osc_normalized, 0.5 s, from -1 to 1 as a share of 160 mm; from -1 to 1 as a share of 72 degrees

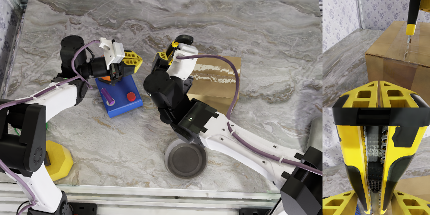R 389 1 245, 95 4 -31, -7 -94 -34, 35. L 421 95 170, 28 -95 -14, -96 -28 0, 0. Camera -3 -5 935, 35 3 -94, 4 -100 -2

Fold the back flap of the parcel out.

[-0.001, -0.011, -0.027, 0.000, 0.000, 0.000, 1.00, 0.000, 0.000, 0.000, 0.000, 0.000, 0.000, 1.00]
